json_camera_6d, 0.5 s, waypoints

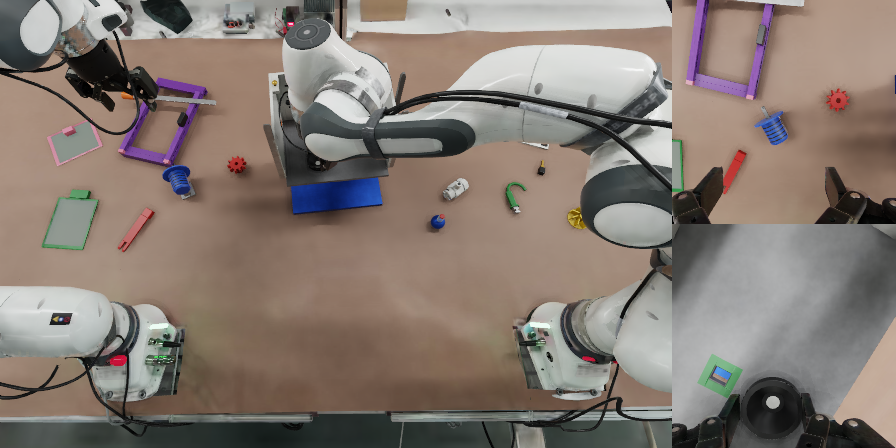R -44 -157 838, -1 35 94, 60 75 -27, 52. L -429 -245 737, 0 35 94, 100 -1 0, 83. Camera 935, -1 -35 -94
{"right": {"position": [-0.044, -0.157, 0.838], "rotation": [0.799, -0.562, 0.215, 0.602, 0.750, -0.274], "gripper": 0.052}, "left": {"position": [-0.429, -0.245, 0.737], "rotation": [-0.010, -0.938, 0.348, 1.000, -0.009, 0.003], "gripper": 0.083}}

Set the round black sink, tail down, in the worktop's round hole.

{"right": {"position": [-0.044, -0.155, 0.843], "rotation": [0.803, -0.558, 0.208, 0.595, 0.752, -0.283], "gripper": 0.012}, "left": {"position": [-0.429, -0.245, 0.737], "rotation": [-0.010, -0.938, 0.348, 1.000, -0.010, 0.003], "gripper": 0.082}}
